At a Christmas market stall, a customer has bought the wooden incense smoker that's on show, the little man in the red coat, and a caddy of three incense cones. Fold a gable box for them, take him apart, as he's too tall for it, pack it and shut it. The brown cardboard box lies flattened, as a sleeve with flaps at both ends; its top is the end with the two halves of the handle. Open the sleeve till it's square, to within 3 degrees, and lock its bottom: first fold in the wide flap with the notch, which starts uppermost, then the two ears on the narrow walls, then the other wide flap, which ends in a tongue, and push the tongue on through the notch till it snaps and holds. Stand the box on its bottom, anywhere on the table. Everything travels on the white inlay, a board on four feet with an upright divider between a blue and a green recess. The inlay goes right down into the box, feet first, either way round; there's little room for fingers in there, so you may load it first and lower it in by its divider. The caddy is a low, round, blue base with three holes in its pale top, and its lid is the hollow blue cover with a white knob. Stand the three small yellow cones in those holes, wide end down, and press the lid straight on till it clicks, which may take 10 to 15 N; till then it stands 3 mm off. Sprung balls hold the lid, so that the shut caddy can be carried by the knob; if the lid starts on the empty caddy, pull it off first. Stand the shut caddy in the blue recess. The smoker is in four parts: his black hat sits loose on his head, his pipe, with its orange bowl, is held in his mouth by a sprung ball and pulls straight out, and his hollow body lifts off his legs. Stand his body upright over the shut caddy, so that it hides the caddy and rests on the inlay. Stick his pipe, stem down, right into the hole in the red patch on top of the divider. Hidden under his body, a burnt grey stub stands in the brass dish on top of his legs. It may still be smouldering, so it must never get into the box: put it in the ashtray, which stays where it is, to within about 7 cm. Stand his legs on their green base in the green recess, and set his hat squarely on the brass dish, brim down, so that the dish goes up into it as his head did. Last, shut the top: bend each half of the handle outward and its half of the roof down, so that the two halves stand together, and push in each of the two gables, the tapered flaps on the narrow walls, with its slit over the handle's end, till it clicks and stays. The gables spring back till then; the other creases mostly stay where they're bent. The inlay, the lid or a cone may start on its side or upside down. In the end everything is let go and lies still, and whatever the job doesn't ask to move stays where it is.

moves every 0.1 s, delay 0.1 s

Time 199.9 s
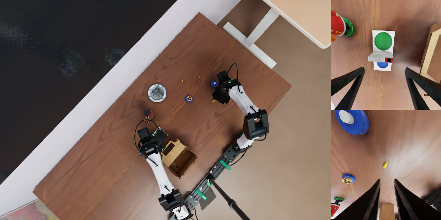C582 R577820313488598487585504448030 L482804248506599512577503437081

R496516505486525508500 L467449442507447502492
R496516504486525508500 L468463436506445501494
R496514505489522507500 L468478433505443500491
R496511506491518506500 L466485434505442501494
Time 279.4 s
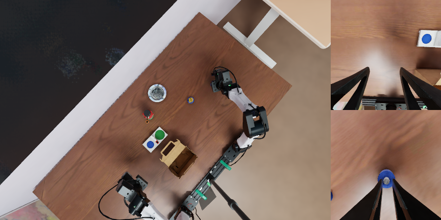C582 R577826342487592537595501530022 L457790195481597515567502574061

R499504500499499500485
R500502500499500500495
R499502500499500500495
R499502500499500500495
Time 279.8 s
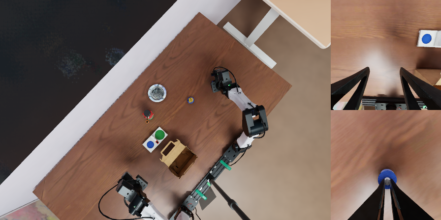C582 R577827342487592537595501530012 L457790195481597515567502574061

hold
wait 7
R500498500
R500494500501500500490
R499488500
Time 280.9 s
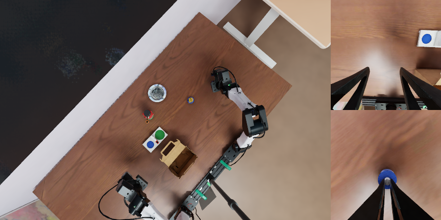C582 R576827342487592536595501530012 L457790195481597515567502574061

R500483500503500501490
R499477500504500501490
R499473501505500502490
R494472498506498502490
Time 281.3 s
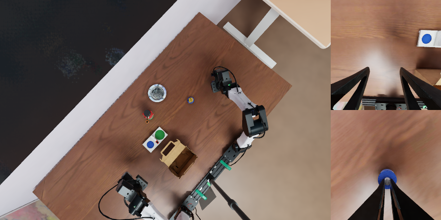C582 R577827341488593535595501530012 L457790195481597515567502574061

R489472495507496503490
R478474485507492503490
R469477475507489504490
R467479475507488504490
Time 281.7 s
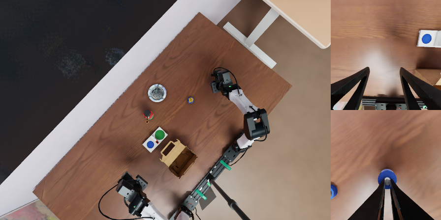C582 R574823339486591538595501533012 L457790195481597515567502574061

R467478474507488504490
R466478473507488504490
R463478470507487505490
R472480478506490505490
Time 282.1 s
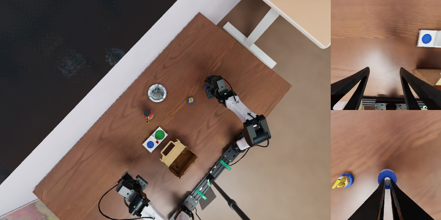C582 R564820331479589540590501544012 L457790195481597515567502574061

R473481478506490505490
R470481474506489505490
R465480469506487505490
R473481476506490505490
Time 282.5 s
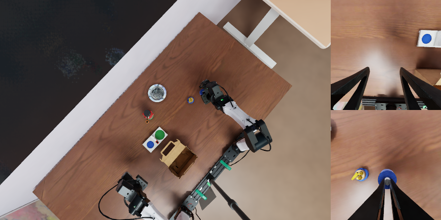C582 R555818324472587541584501554012 L457790195481597515567502574061

R476482479506491505490
R478484479505492504490
R477485479505491504490
R480485482505492504490
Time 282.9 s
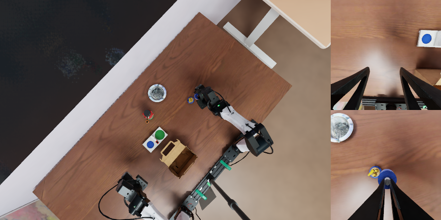C582 R547815317466585540578501563012 L457790195481597515567502574061

R485485484504494504490
R490490488503496504490
R493494491503497504490
R495498493503498503490
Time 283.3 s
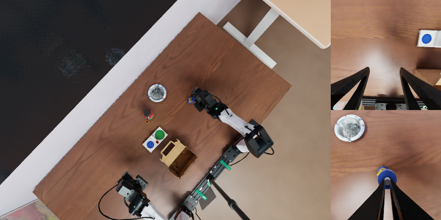C582 R543815314462583540574501567012 L457790195481597515567502574061

R496500492502499502490
R496501493
R497503493
R498503494
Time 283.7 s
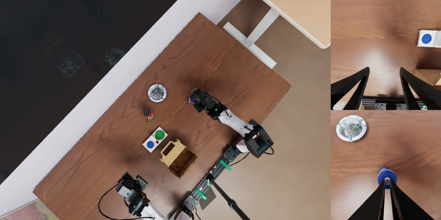C582 R542816314461582541574501568012 L457790195481597515567502574061

R499503494
R500501495
R500500495
R499500495
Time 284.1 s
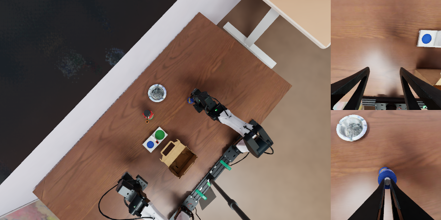C582 R542816313460582541573501568012 L457790195481597515567502574061

R499500495
R500498496
R500497499
R500496500
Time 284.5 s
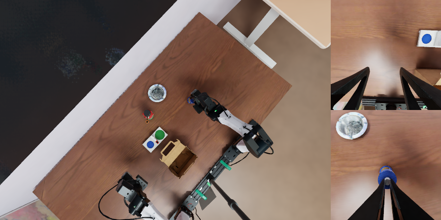C582 R542818312461583541573501568012 L457790195481597515567502574061

R499495500
R499495500
R499495501
R500496501
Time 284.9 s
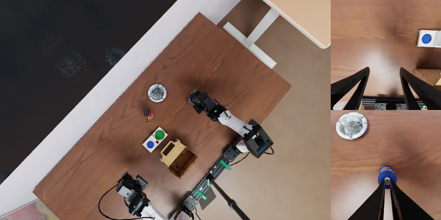C582 R542817312461582541574501568012 L457790195481597515567502574061

R500498500
hold
hold
hold
